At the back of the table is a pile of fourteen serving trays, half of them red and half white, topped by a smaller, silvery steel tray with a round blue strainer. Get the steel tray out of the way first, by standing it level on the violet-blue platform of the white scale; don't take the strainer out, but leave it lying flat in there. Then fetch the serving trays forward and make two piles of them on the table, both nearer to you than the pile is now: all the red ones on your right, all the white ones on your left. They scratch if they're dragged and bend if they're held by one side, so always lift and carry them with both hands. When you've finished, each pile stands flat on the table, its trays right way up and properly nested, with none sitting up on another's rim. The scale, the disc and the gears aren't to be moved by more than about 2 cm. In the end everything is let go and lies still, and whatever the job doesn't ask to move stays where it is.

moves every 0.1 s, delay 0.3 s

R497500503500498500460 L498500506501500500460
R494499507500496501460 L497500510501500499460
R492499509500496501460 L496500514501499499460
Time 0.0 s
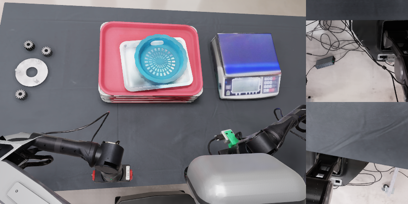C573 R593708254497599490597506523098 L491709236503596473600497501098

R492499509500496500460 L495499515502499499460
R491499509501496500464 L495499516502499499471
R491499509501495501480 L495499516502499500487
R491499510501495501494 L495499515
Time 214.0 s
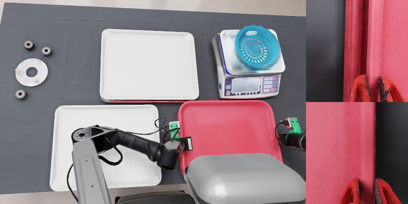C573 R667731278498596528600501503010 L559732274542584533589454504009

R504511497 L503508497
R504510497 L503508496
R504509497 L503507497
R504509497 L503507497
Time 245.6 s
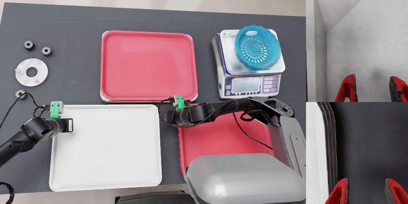C573 R547734297477596515597522504024 L439736290509596527599490503024

R508497515 L508497516501500498500
R507497515501501499500 L509497515501501497500
R508497516501501498500 L508497515
R507496516 L507497515500500498500
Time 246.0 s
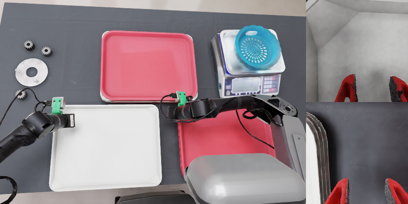C573 R549734302479596516598521504024 L441736295511596527599487504024

R505496511 L506498511
R506497511501501499500 L506498511501501498500
R507497512 L507498513501501498500
R507497515502501499500 L507497515501500497500
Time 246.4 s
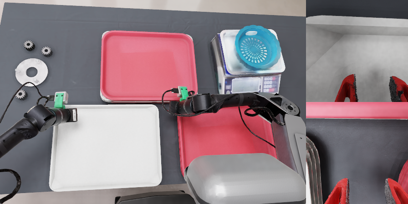C573 R552733307481597518598519504024 L444735300514595527599484504024

R508497516 L509497516
R508497515501500499500 L508497515500500498500
R508497516501501498500 L509497515500501497500
R507497515 L509497515501501497500
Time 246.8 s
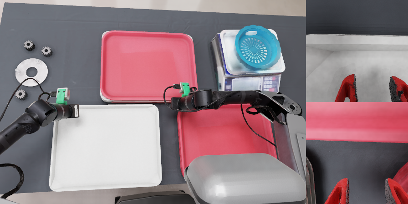C573 R554733312482597519598517504024 L446735304517595527598481504024

R506497515502501499500 L507497515501500497500
R504497510 L506498511
R505497510 L506497512
R506497514501500499500 L507497513500501498500
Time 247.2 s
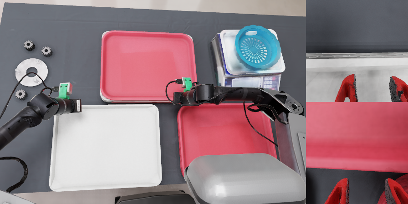C573 R557733318485597521599515503024 L449735309521594526597477504024

R508498516 L508497515500501497500
R507498515501501499500 L508497515
R506498514502501499500 L509497515501500498500
R507497515 L509497515501500497500
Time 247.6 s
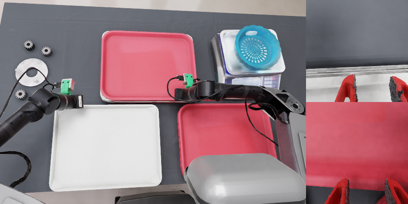C573 R559733322486596523599514504024 L451735313523594526597475503024

R507497515501500499500 L508497515501500497500
R507497516502501498500 L508497515501500497500
R504498511 L506497512
R504498510 L506497512500501498500
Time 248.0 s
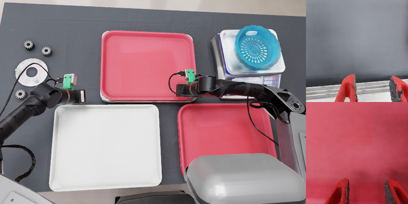C573 R561733327488596524599512504024 L453735318526593526596472504024

R505498513 L507497513
R506497515501500499500 L508497515501500498500
R506497515 L510497515
R505498514502501499500 L507498514500500498500
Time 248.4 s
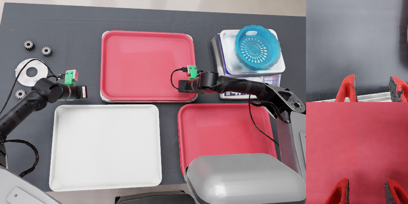C573 R564733333490596526599510503024 L455734323530592526595468504024

R504498514 L508497515500501497500
R504498514501500499500 L508497515
R505497515 L509497515501500498500
R502497510501500500500 L507497511
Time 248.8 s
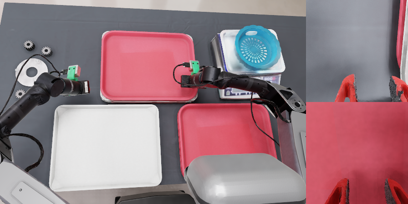C573 R567733338492596527600508502024 L458734327532591526594466503024

R501497510 L506497511500501498500
R502498512501500499500 L506497512
R504497515 L508496515501500498500
R503497514502500499500 L510497514
